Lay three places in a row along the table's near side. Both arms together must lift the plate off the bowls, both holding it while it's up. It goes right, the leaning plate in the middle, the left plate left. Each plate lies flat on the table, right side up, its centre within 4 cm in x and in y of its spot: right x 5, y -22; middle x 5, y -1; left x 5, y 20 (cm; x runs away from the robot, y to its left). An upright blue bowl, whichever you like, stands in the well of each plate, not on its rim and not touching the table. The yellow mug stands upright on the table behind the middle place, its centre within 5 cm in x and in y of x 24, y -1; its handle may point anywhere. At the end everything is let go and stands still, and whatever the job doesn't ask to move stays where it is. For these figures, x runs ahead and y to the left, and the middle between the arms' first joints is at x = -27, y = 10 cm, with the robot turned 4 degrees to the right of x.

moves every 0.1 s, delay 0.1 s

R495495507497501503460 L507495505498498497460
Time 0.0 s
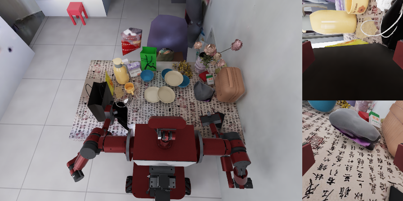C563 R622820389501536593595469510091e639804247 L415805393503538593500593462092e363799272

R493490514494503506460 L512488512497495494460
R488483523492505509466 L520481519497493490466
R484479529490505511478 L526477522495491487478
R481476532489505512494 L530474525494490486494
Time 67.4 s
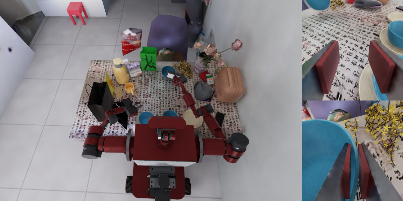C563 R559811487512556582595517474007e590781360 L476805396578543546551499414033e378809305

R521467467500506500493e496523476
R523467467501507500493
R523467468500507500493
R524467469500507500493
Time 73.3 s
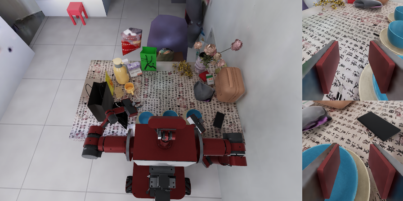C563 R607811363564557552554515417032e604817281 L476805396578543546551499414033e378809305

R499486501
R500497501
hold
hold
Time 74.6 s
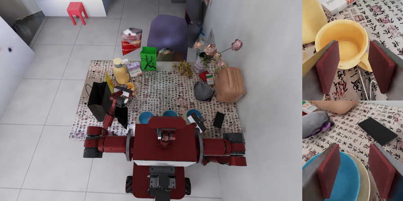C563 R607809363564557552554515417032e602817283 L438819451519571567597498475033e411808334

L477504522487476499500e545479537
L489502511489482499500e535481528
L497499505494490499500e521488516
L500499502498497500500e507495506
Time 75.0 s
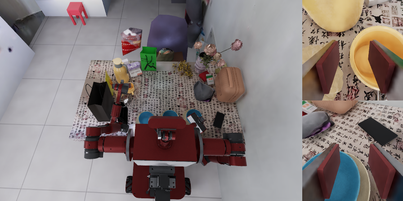C563 R607809363564557552554515417032e602817283 L432820457502581558600495503033e426801346

hold
hold
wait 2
L499506502
L499511503
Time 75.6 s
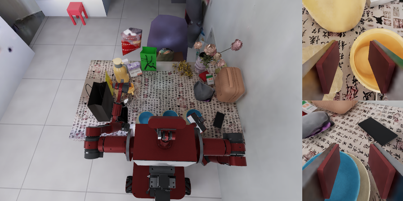C563 R607809363564557552554515417032e602817283 L432822458502582558600495504033e428801347

L499508502
L500509501
L500512501
L500514500
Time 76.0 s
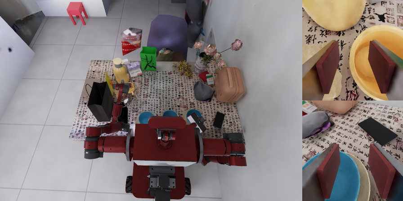C563 R607809363564557552554515417032e602817283 L432826458502582558600495504033e427801346

L500508499
L501506499500499499493
L501508500500499499493
L500506500
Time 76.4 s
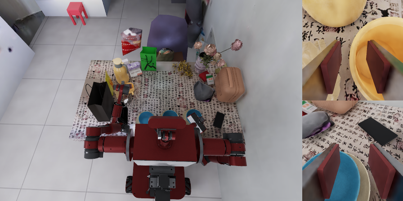C563 R607809363564557552554515417032e602817283 L432829458502582558600495504028e427802345

L500504500
L500502500500500500473
L500501500500500500473
L500500501500500500490
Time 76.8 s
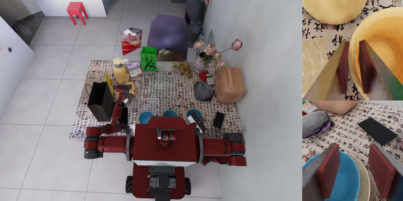C563 R607809363564557552554515417032e602817283 L432831458502582558600495504011e427803344

L500500500500500500490
L500500500500500500490
L500496500
L500493500
L501485500
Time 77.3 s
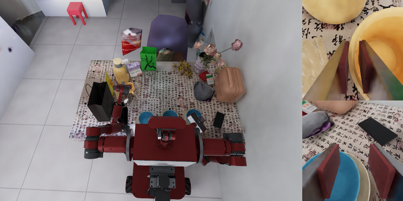C563 R607809363564557552554515417032e602817283 L431830458502582557600495504011e427802345

L502476500
L506467499500504500490
L509462498500508500490
L514466498501508500490
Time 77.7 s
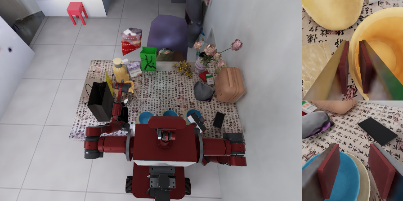C563 R607809363564557552554515417032e602817283 L434815457506582557600495497011e428799349

L517473496501508500490
L510487497500505500490
L502497500
hold
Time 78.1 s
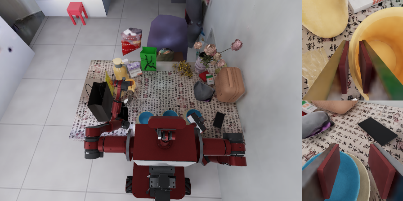C563 R607809363564557552554515417032e602817283 L438810456509582556600495491011e429797352

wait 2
L513505499499501500490e506501498
L546521493498505501490e521504491
L586537484497510502490e538508482
L618542472496515502490e552507475
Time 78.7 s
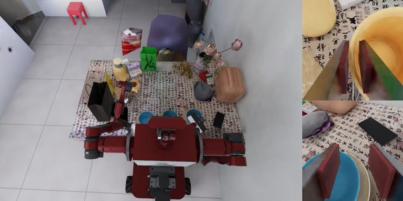C563 R607809363564557552554515417032e602817283 L457818453511583554599497484011e438798347

L636535462498517502490e559503470
L639521456501517501490e560498468
L626506455503516499490e554494470
L599495461504512498490e542493475
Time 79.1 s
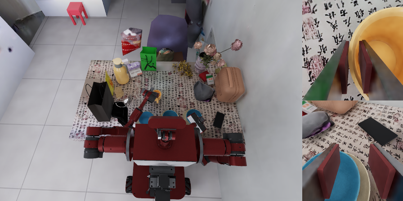C563 R607809363564557552554515417032e602817283 L514829433524584549591498459011e458799336

L560494475503507499490e525495485
L522497491501503499490e509498494
L503499499
hold
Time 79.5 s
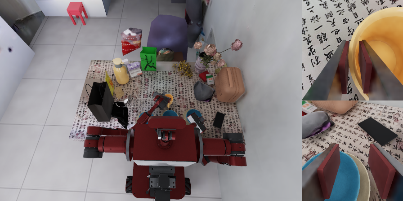C563 R607809363564557552554515417032e602817283 L529827427528582550589498454011e467797331

hold
hold
L501504499
L501509499500500501490
L500508499
